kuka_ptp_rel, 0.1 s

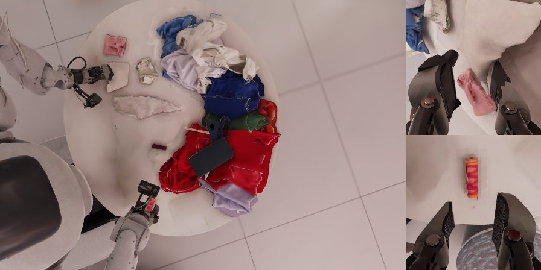R joints -90 -47 46 -123 -69 7 72, 205 -133 104, 16 17 -97, 74 -67 0, 38. L joints 78 -25 -2 -86 115 43 -27, 226 396 42, 80 -7 -60, -60 4 -80, 28. Camera 440 -58 1575, 3 7 -100, 93 -36 0

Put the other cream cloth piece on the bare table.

R: PTP_REL {A1 2.59, A2 -1.58, A3 -0.42, A4 1.50, A5 0.69, A6 1.18, A7 1.21}
R: GRIP(48.6)
L: PTP_REL {A1 2.61, A2 1.21, A3 -2.30, A4 -1.66, A5 1.61, A6 0.08, A7 -0.61}
L: GRIP(28.7)
